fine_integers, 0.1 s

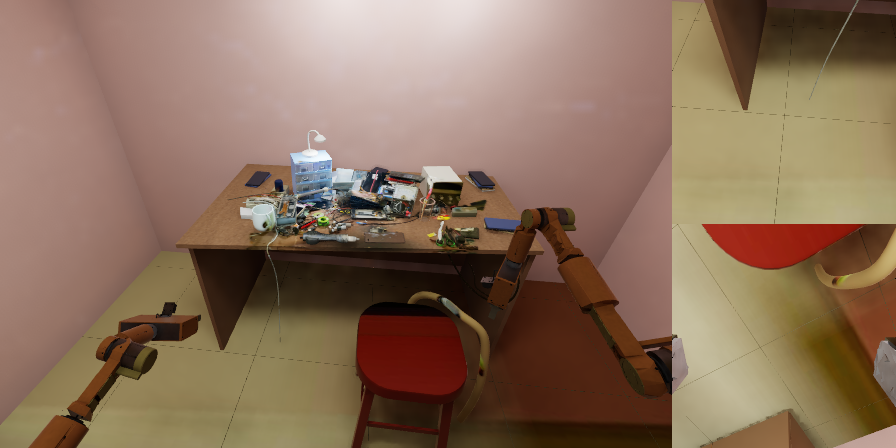R 681 -443 85, -1 0 -100, 80 -60 0, 68. L 685 438 27, 79 -3 -61, -3 -100 1, 84. Base. Head 0 34. Camera 69 1 755, 84 0 -55, 0 -100 0
68104,-44294,8526,-28056,-14099,101,6817,68461,43818,2684,27981,-325,13721,8392,0,0,0,-1,5880

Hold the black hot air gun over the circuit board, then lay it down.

68091,-44322,8498,-28067,-14098,123,6802,68456,43827,2685,27995,-326,13731,8392,1001,10,180,0,5881
